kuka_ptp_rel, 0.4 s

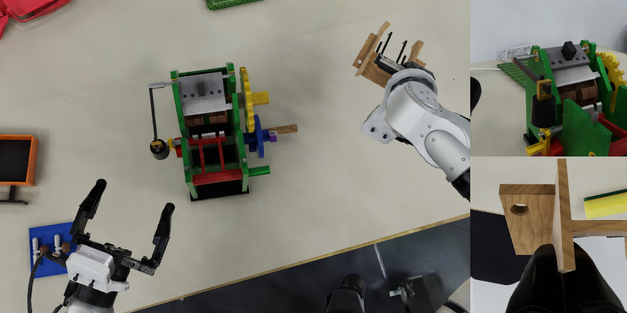R joints -83 -80 68 4 -40 -7 66, 378 -303 154, 56 -43 -71, 70 71 13, 3. L joints 1 40 21 -43 -51 24 -18, 283 130 213, 81 -58 11, -58 -82 -1, 81. Camera 149 32 835, 24 -7 -97, -27 -96 0

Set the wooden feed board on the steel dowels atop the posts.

R: PTP_REL {A1 -3.05, A2 -6.35, A3 -3.37, A4 -13.14, A5 5.01, A6 -0.01, A7 6.67}
R: GRIP(0.0)
L: PTP_REL {A1 0.89, A2 1.61, A3 -0.87, A4 0.33, A5 -1.26, A6 -1.98, A7 1.31}
L: GRIP(81.8)
